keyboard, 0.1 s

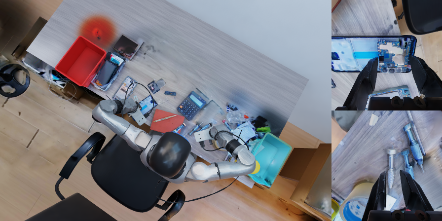R 210 1167 46, -19 98 -6, -25 1 97, 20. L -165 1197 172, 3 100 -5, -80 -1 -60, 49. Camera 1218, 0 99 15, 100 0 0

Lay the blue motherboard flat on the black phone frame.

R> f6 s2 L> a1 e1 z13
